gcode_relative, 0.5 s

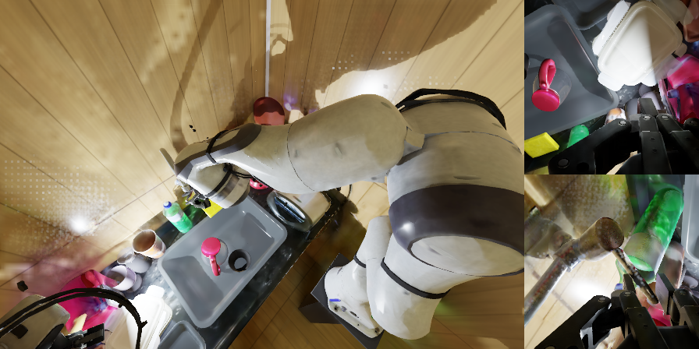R 582 -60 329, 51 50 -70, -86 23 -46, 26. L 382 263 405, 19 -9 -98, 43 90 0, 0. Camera 150 0 921, 43 -43 -79, -71 -70 0

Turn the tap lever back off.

T1 G91 G1 X12.7 Y-17.4 Z21.4 A8.6 B10.0 C-12.1 S26.0
T2 G91 G1 X0.0 Y0.0 Z0.0 A0.0 B0.0 C0.0 S0.4
